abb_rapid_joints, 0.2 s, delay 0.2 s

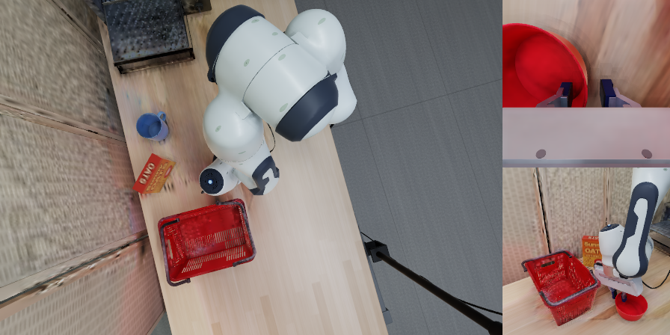R joints 18 17 10 -161 -3 166 150, 267 159 32, -19 -6 -98, 94 26 -20, 31. Camera 230 213 1054, -2 -6 -100, -96 27 0
MoveAbsJ [17.8,17.0,10.1,-160.6,-2.7,165.8,149.8], vmax, fine, tool0;
g_MoveTo 31.1;

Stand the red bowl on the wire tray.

MoveAbsJ [18.8,17.0,9.4,-160.5,-2.0,165.9,149.4], vmax, fine, tool0;
g_MoveTo 25.9;
